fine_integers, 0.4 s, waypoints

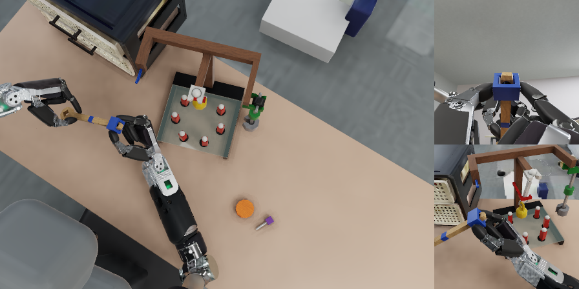R 364 62 238, -2 66 75, 100 3 0, 28, tips 23 21 161, 9 60 150, -2 34 79, -16 33 80, -26 24 71. L 358 174 183, 0 -60 -80, 100 2 -1, 13, tips -23 31 158, -10 52 146, 2 34 81, 17 32 80, 27 23 72. Camera 226 -231 1097, 21 8 -97, 39 -92 1
36424,6247,23831,-5521,-5737,-14692,2829,2277,2147,16061,919,5985,14992,-191,3390,7926,-1613,3316,7970,-2568,2437,7130,35790,17399,18318,18361,18747,-6246,1256,-2348,3064,15848,-1010,5247,14603,150,3382,8070,1695,3228,8026,2655,2336,7183

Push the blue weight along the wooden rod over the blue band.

35956,10632,21593,-5564,-5857,-14509,0,2275,2114,16070,919,5986,14993,-191,3392,7921,-1613,3316,7970,-2568,2437,7130,35616,17005,18484,18415,18554,-6355,0,-2346,3027,15862,-1010,5230,14597,150,3382,8070,1695,3228,8026,2655,2336,7183
